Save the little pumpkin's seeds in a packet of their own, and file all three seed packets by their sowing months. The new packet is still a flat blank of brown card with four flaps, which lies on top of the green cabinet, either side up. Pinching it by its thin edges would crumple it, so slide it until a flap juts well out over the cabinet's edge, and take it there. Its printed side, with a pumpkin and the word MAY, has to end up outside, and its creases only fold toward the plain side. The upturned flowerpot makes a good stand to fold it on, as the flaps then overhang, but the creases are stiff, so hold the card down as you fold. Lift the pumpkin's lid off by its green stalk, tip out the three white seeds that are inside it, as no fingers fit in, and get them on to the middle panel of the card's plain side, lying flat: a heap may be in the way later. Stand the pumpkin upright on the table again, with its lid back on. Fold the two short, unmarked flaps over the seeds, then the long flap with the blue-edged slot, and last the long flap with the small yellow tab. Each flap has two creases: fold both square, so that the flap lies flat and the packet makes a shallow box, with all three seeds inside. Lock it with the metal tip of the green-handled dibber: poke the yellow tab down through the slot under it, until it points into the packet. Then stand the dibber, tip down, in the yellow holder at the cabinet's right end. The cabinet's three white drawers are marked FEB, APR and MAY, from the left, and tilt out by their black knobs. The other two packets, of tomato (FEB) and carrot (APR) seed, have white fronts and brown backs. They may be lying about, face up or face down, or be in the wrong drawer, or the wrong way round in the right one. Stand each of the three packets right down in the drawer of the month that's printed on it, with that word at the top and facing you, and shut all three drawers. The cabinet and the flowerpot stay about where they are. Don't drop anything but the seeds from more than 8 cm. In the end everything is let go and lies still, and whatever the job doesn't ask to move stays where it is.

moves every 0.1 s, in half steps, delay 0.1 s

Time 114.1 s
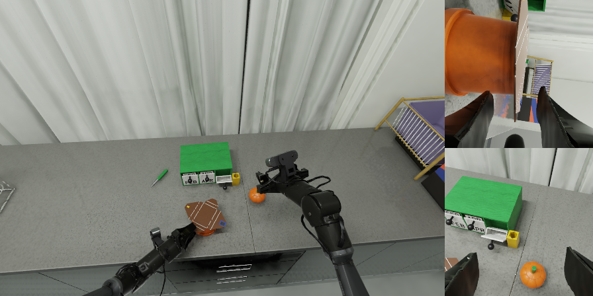C549 R537639349467553578593502537069 L475691326568516572511401512034

R511552470490494500500 L479506475
R513572471490494500500 L473506473
R515586467490492500500 L469506469
R507562484492494502500 L479510477494498502500
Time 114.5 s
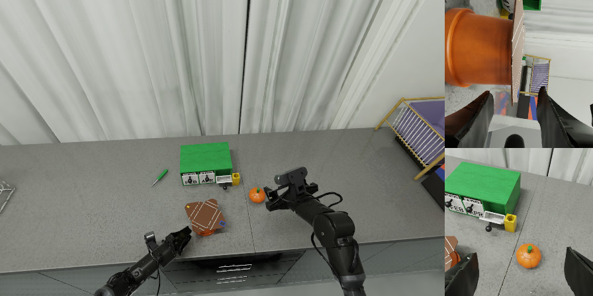C549 R542645339467554578592500539069 L471690323568515572510401510034

R502566492492494502500 L488504499500498508500
R502580494492494504500 L491496522505494516500
R504596490490494504500 L490486536511494521500
R500576498490494504500 L491490530509494516500
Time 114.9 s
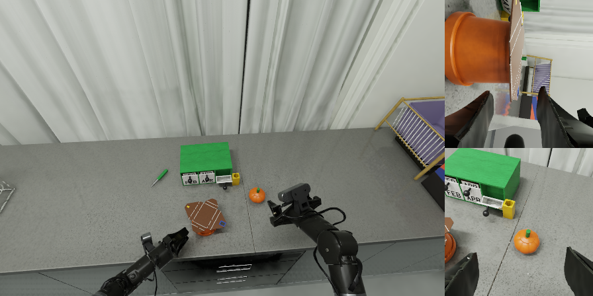C549 R545654334467553578592497540069 L469688323567516572514401509034

R494546508490496506500 L498484544513494521500
R489526516490496508500 L505478560519492527500
R489522518490498510500 L505482558517492525500
R489524516488496509500 L509484560515492527500
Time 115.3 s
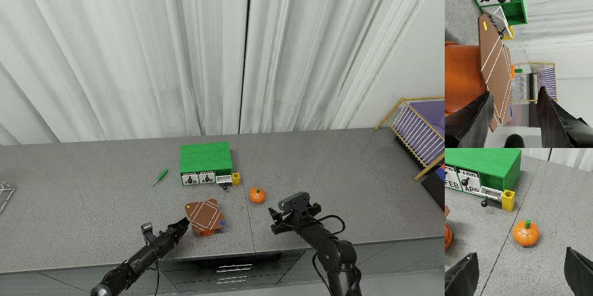C549 R546659332467553578591495541069 L470683330564515576525403498034

R489524516488496509500 L513482567515492531500
R489522514488498507500 L511484559513494527500
R492520510490498504500 L517482559515494529500
R494514504492498502500 L523478561515496531500
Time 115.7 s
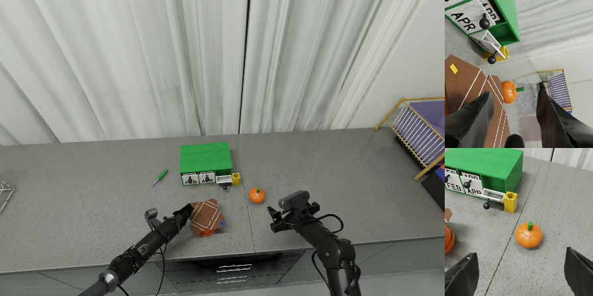C549 R545659334465553577591499541069 L472678340559516579538408490034

R498508500 L522482553513496529500
R498504498 L526478553513498531500
L534474556515498533500
L530476545513498529500
